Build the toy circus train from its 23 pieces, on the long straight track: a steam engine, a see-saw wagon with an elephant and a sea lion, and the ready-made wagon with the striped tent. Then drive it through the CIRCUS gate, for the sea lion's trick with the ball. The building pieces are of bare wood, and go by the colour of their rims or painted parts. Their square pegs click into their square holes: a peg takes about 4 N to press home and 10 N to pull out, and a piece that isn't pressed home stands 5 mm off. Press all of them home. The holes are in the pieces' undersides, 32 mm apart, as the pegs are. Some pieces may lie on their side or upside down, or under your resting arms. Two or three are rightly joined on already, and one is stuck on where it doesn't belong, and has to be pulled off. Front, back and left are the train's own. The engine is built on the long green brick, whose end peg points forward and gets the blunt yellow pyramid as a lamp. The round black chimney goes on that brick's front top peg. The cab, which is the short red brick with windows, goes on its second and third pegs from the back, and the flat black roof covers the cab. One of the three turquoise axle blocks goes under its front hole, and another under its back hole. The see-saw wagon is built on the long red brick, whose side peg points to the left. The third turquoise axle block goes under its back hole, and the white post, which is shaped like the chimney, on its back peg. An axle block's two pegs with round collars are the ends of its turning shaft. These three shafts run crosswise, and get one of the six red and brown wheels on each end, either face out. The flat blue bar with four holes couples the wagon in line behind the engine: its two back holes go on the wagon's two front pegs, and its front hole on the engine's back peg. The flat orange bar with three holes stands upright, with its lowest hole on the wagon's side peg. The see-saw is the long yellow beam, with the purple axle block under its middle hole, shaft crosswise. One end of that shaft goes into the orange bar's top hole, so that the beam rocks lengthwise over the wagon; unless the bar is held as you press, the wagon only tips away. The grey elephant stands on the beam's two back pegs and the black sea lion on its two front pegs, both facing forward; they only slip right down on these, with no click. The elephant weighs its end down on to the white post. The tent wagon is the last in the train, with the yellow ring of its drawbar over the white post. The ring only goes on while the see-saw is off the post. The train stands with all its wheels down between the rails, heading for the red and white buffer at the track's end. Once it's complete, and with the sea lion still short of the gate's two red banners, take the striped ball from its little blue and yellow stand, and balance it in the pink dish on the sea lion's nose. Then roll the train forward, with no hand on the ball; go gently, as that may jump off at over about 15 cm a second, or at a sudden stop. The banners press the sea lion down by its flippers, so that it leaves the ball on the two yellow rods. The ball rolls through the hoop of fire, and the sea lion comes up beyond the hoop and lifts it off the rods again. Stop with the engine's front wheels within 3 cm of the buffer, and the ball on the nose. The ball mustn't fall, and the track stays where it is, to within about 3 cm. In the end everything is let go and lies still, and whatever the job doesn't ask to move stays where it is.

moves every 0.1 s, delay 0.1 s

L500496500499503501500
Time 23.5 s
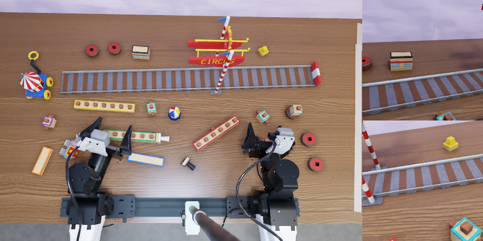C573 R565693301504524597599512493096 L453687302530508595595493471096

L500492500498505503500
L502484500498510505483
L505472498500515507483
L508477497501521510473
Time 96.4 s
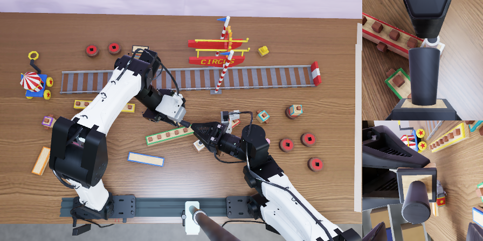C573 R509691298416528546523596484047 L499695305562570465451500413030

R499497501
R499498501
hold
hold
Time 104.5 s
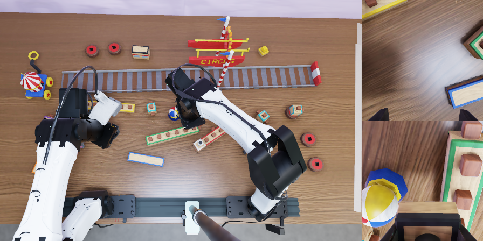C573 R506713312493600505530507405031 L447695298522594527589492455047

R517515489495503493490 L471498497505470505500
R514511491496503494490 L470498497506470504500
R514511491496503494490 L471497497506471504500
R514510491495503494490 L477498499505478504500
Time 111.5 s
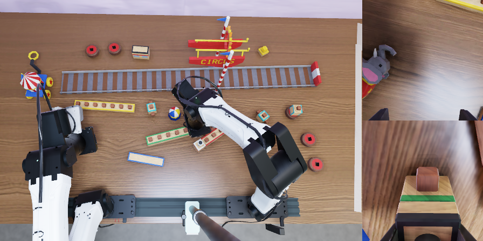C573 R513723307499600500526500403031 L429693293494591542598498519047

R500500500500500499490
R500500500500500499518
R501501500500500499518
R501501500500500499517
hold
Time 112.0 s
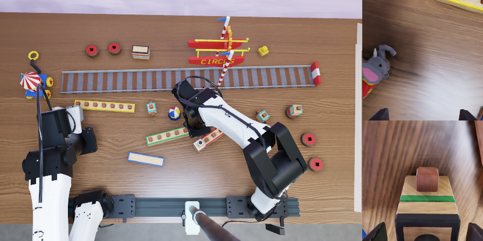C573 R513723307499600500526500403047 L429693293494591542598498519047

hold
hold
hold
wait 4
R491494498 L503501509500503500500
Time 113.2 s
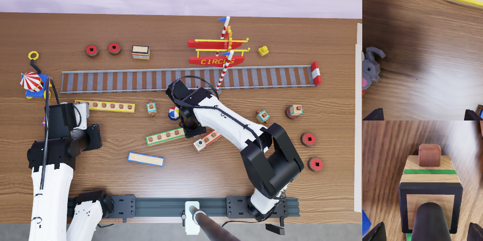C573 R508720306500600501527501404048 L432697296497593536599498513057

R486476490501495497500 L510493544506505501515
R501474489501492495500 L512493546506505500515
R506468490503488494500 L514496550504505500509
R505470494503490497500 L510496539504503500500
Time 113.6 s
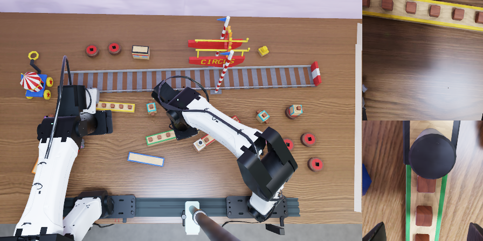C573 R503714303503600501532500405048 L436698308500594535600498504075

R512466496505487498500 L510496539504502500515
R521466497506486498500 L511496540503502500515
R529464498507483497500 L514497548502503500508
R525472498505486498500 L510498538
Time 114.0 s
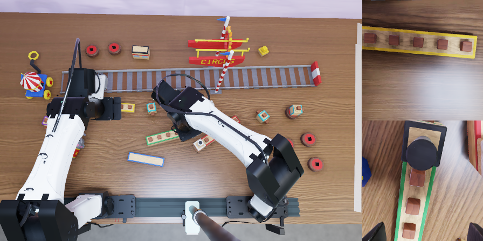C573 R506707302505600505542502409048 L441699319502594534600498499090

R529478498504486497500 L510498537502501500500
R532483497504484496500 L511498538502501500500
R536483496505482495500 L514500545501501500500
R527483497505485497500 L510501534
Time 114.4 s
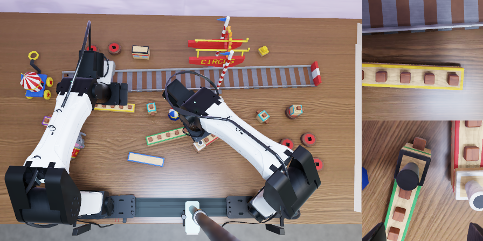C573 R514701301508599509553504415048 L445700331504594533600498496090

R526484498506485497500 L510502533500500501500
R529488498506484497500 L511501535500500501500
R535490497506482496500 L514502543499500501500
R525489501506486498500 L509504531
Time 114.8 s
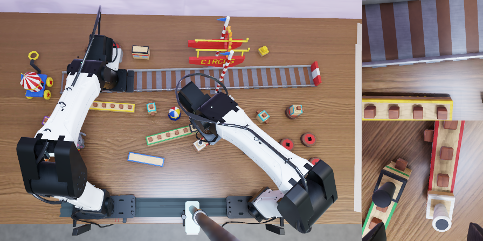C573 R524699299510599513564503423048 L449701342504594533600498493090

R523491502507484498500 L508506528497500501500
R524495501508483497500 L508506529496500501500
R531498499508482497500 L512506538497500501500
R522495502508485498500 L510507527497500501500
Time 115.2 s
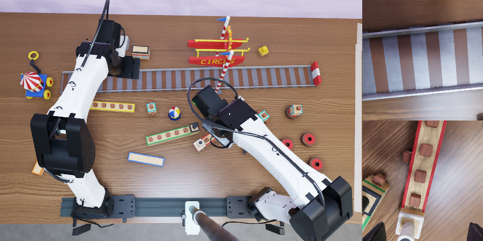C573 R533698297512598517574503432048 L453702354505595532600498492090

R522495504508484499500 L510510524496499501500
R524498503508483498500 L510510526495499502500
R531500501509481497500 L512510537496499502500
R521496503508485498500 L508511524496499502500
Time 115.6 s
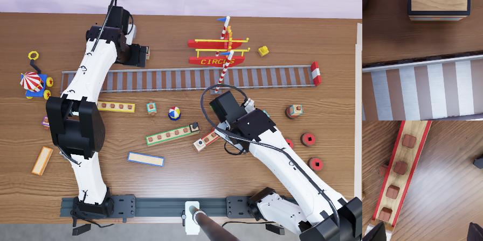C573 R543699296512597522582503442048 L458704365505595531600498491090

R522494505509482498500 L506516517494499502500
R528495505509480497500 L505517516494499502500
R532497501509481497500 L506515523496499502500
R531492500509479497500 L504523515495499502500
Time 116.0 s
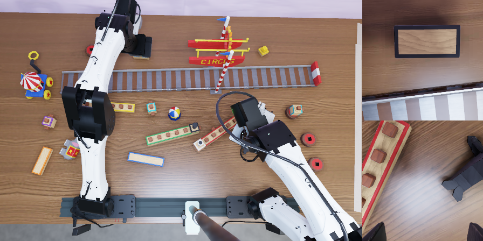C573 R553699294513595527588501453048 L461707375505595530599498490090

R525489503509478498500 L501527505494498502500
R522490504508479498500 L499527500494498502500
R510492505507482499500 L498519500496498502500
R506492506506484500500 L498514502498498501500
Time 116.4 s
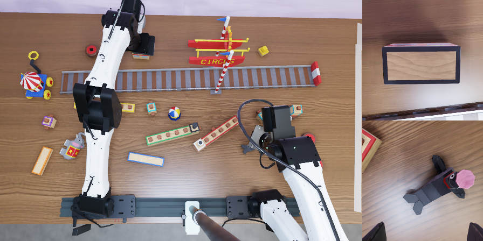C573 R565697292513594533593500464048 L463713379504596526599498490090

R505491506506486500500 L498511502
R508491506507488501500 L498510502
R506490506507489501500 L498512503
R503491506507490501500 L498513503
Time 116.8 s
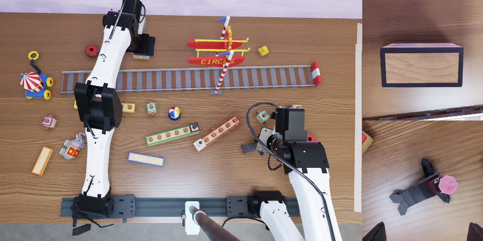C573 R569696291511593534596499472048 L463714379504596526600498490090

R499493507506491501500 L498513503
R499492507506492501500 L498512502
R501491506507493501500 L498512501
R503490506507493501500 L498510502
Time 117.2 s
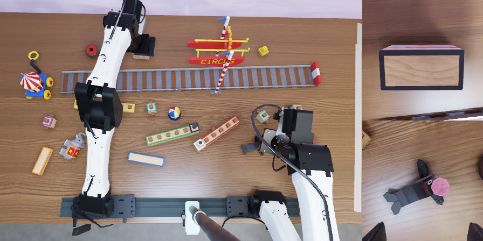C573 R571696291509593535597499477048 L463715379504596526600498490090

R503490506507493501500 L498510502
R500491507506494501500 L498510501
R497492507506495501500 L498506501
R496492508506495501500 L499500502
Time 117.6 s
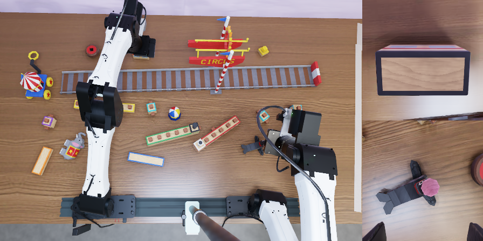C573 R573695290509593536598499479048 L463718379504597524600499491090

R496492508506496501500 L499496502
R496492508507497501500 L499496501
R496492508507497502500 L500496501
R497492508506498501500 L500497501
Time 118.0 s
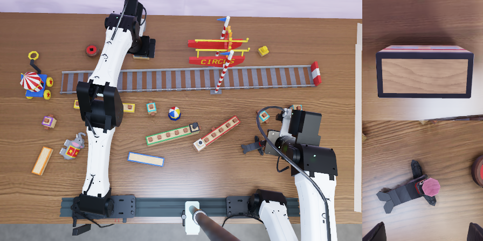C573 R573695290508593537598499481048 L462718379503597524600499492090

R498494507505498501500 L500497501
R500496505503499500500 L500497500
R500497504 L500497500
R501498502 L500497500
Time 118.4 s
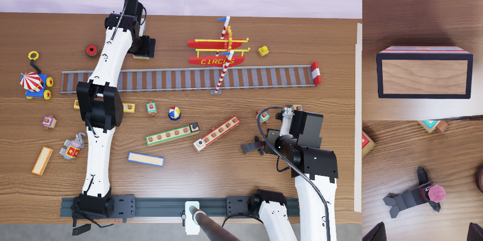C573 R572694292506591540599501483048 L462718379503597525600499492090

R501499501 L499498500
L500498500
L500498500
L500498500
L500498500
L500498500
L500498500
L500498500
L500503502
L500508503
L500514505
L500518506
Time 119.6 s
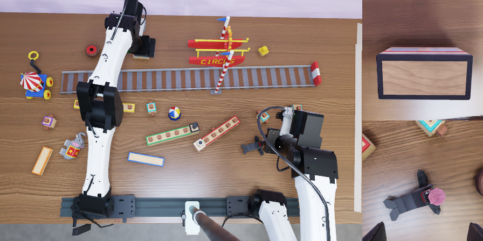C573 R572694292507591541599501483048 L463718380503597525600499492090

L501522505
L500526504
L500528503
L500527502
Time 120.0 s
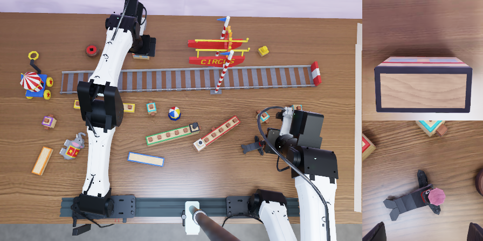C573 R572694292507591541599501483048 L463720381504596527600499492090

L501523502
L501521502
L500522502
L500521501
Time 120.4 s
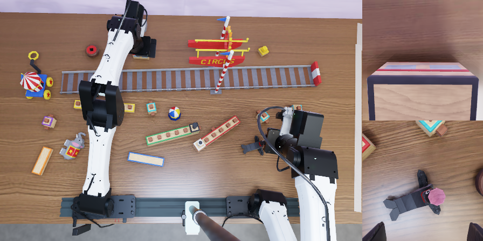C573 R572694292507591541599501483048 L463722382504596527600499492090

L500520500
L500518499
L500515500
L500515499
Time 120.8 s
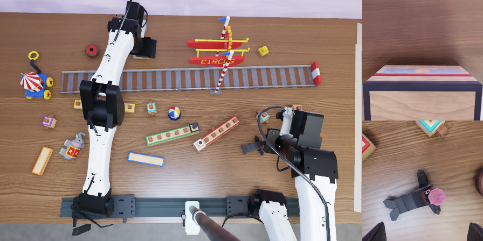C573 R572694292507591541599501483048 L463724382504596527600499492090

L500514498
L500509498
L500505499
L500502499
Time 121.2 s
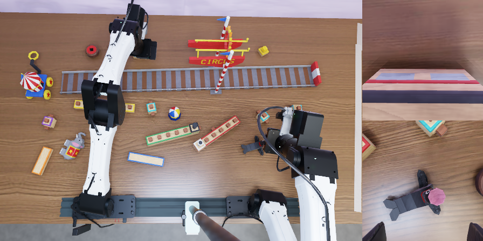C573 R572694292507591541599501483048 L463727382503597526600499492090

L500502499
L500502499
hold
L500501499499499500460
L500501499499499500460
L500500499500500500460
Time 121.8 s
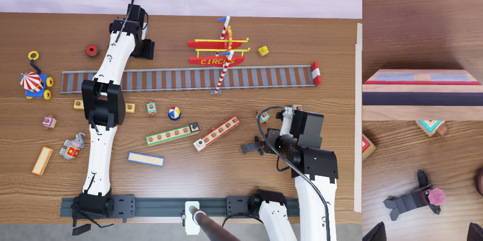C573 R572694292507591541599501483048 L463728382503597525600499492067

L500499499500500500460
L500499499500499500460
L500499499500500500460
hold
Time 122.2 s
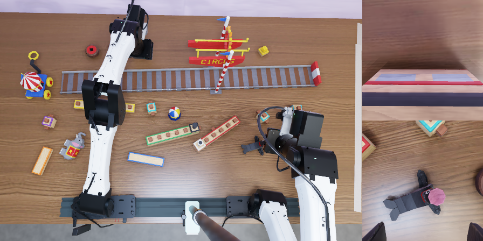C573 R572694292507591541599501483048 L463728382503597525600499492063

hold
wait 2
L500490499
L500481499
L500466497502497499490
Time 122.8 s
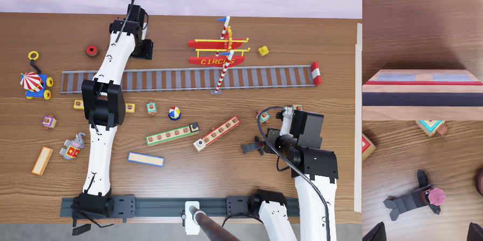C573 R572694292507591541599501483048 L463728382503597525600499492063

L501453497506494498490
L505455484509492497490
L510450475513491496490
L516445478519492495490
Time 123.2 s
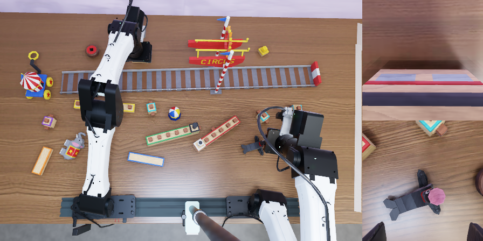C573 R572694292507591541599501483048 L462726374502598520600499497063

L522445488524492493490
L523453491525491492490
L520463487522490492490
L519466484519490492490
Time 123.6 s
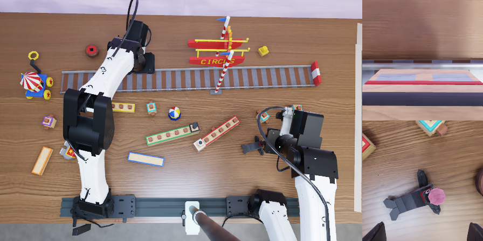C573 R572694292507591541599501483048 L467717361504595531600495504063

L520465483518490492490
L520464482518490491490
L520464480515490492490
L519466479512490492490
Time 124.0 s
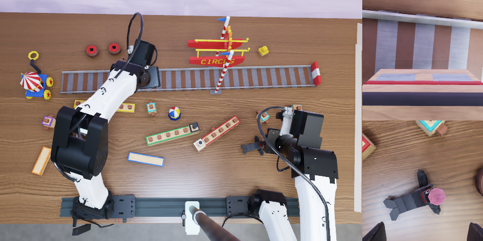C573 R572694292507591541599501483048 L472715348506592539599490511063

L518468478510490492490
L517472474506490494490
L516475470503491495490
L516476468501492496490
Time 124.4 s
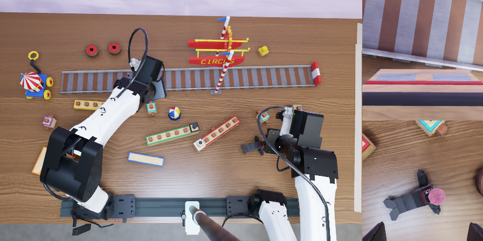C573 R572694292507591541599501483048 L477710337507590542597484518063

L513480463497493498490
L511482461495493501490
L510483460494494502490
L509486457493495504490
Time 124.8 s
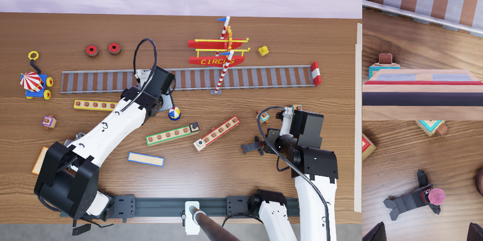C573 R572694292507591541599501483048 L483707325507592538596483522063

L507487456492496505490
L506488458493496506490
L503494462494497507490
L501497468495497507490
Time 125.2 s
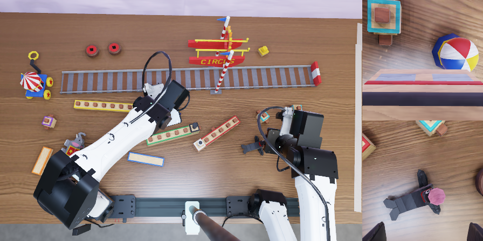C573 R572694292507591541599501483048 L487708311502596528597491524063

L499499475497497506490
L496498484499497504490
L495500489500498504490
L495501493501498503490
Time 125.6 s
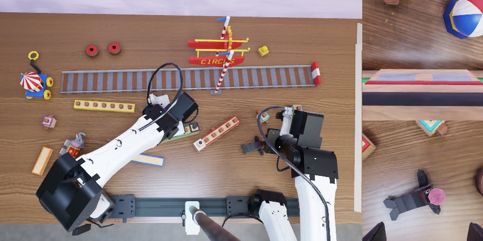C573 R572694292507591541599501483048 L488710303497597523597497526063

L497502494
L498501496
L500499498502500501490
L501498500503500500490
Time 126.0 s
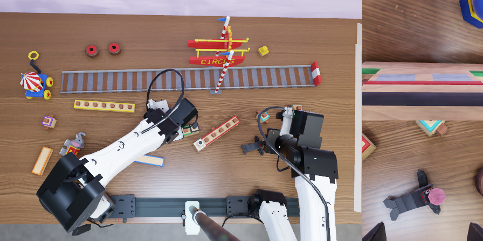C573 R572694292507591541599501483048 L487713299494598521596500527063

L501498500503501500490
L501500499503501500490
L501497500503501500490
L502494502504501500490
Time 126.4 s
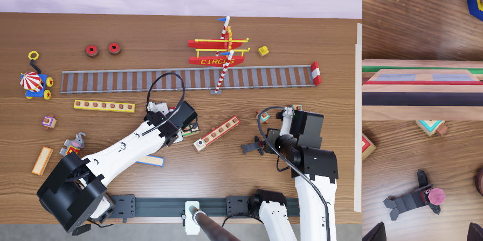C573 R572694292507591541599501483048 L486716298494598520597501526063

L503492504504501500490
L502491504504500500490
L501491504503500500490
L501491503503500500490
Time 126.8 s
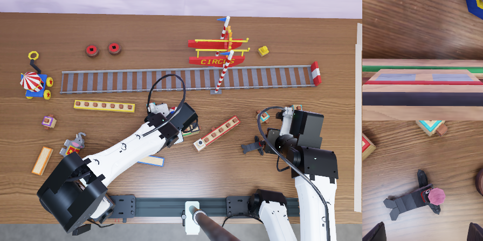C573 R572694292507591541599501483048 L487716298494598521597500526063

L501491503
L502491503
L502493503
L502495503
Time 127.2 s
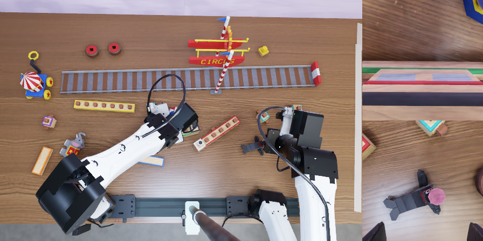C573 R572694292507591541599501483048 L487715298494597523597500525063

L501497502
hold
hold
hold
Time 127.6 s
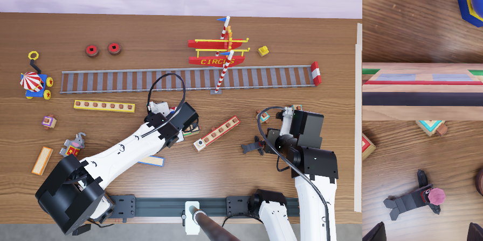C573 R572694292507591541599501483048 L487714299494597524597499526063

L500502499
L500505497
L500506496
L499509494
L498511493
L497511494
L497509496
L498507497
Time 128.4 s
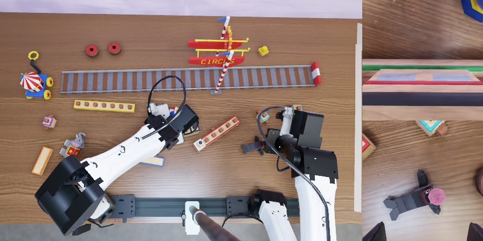C573 R572694292507591541599501483048 L487715298494597524597499525063

L498507497
L497507496
L497507496
L498505496
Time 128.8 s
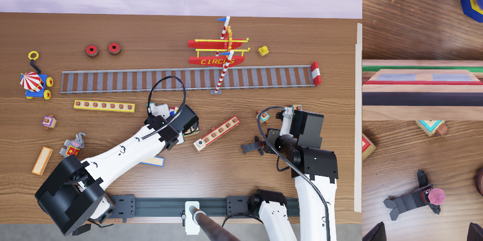C573 R572694292507591541599501483048 L487716298494597524597499526063

L499502499
hold
hold
hold
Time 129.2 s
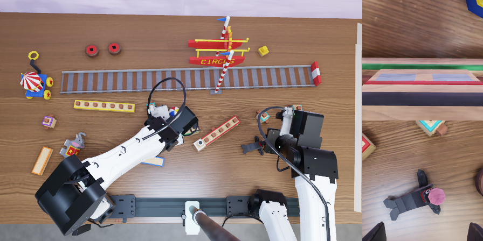C573 R572694292507591541599501483048 L487717297494597523597500525063

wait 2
L500502499
L500503499
L500503499
L500503499
L501503499
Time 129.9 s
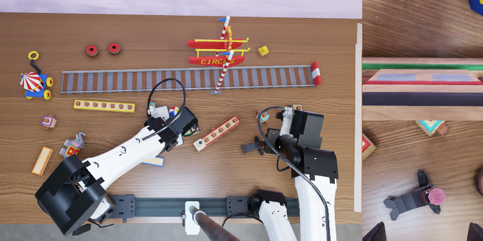C573 R572694292507591541599501483048 L487717297494597523597500525063

L500504498
L500503498
L500503498
L500502498
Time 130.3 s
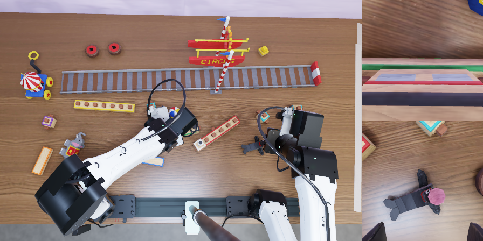C573 R572694292507591541599501483048 L487718297495597524597499525063

L500502498
L500502498
L500502498
L500502499
L499502499
L499502499
L499502499
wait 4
L500504499
L500506499
L499509498
L498510496498500501490
L498510496497500501490
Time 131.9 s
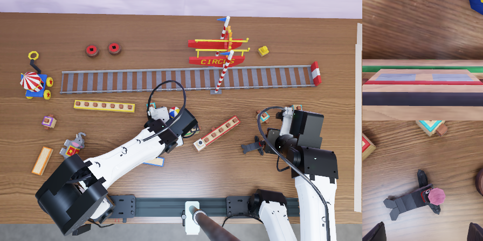C573 R572694292507591541599501483048 L487719297495597524597499526063

L496512493496500502490
L495514491495500503490
L494516489494500503490
L494516489493500503490
L494515489493500503490
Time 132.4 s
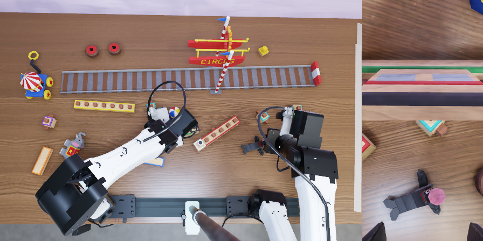C573 R572694292507591541599501483048 L487719297495597525597499526063

L494515490494500503490
L494514490494500503490
L494514490494500503490
L494513490494500503490
L494514490494500503490
L494514490494500503490
L494514490494500503490
L494513490494500503490
L494513490494500503490
L495512490494500503490
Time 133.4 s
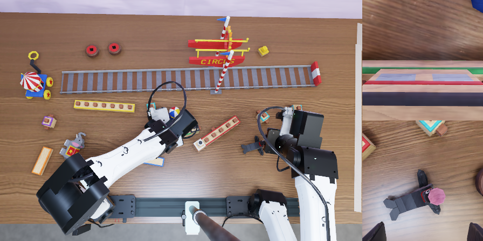C573 R572694292507591541599501483048 L487720297494597525597499526063

L494511491494500502490
L494511491494500503490
L494510491495500503490
L495510491495501503490
L494510492495500503490
L494511491495500503490
L494510492495500503490
L494511491495500503490
L494510491495500503490
L494510491495500503490
L496507495496500502490
L498504498498500501490
L499502500499500500490
L501500501500500500490
L501500501500500500518
L501500501500500500518
L501500501500500500517
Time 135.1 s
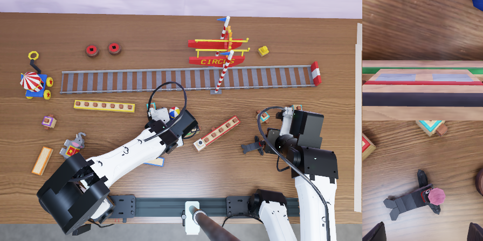C573 R572694292507591541599501483048 L487721296494597524597500526071

L503496503
L505492505502500497500
L505492505502500497500
L505492505502500497500
